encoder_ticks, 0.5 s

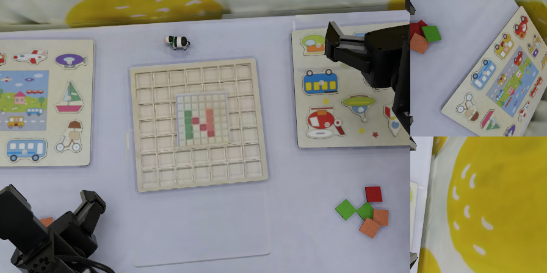R joints -1 -14 -6 -141 -32 82 -13, 460 -228 216, 80 10 -59, 14 -99 1, 107. L joints 44 14 -10 -141 51 28 67, 223 230 61, 48 31 -82, 60 -79 5, 107. Camera 158 5 837, 23 -1 -97, -4 -100 0
2042,1888,1980,441,1687,2984,1897,107,2549,2205,1937,442,2625,2369,2806,107

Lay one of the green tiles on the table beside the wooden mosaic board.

2042,1888,1980,441,1687,2984,1897,107,2604,2203,1914,440,2649,2309,2870,107
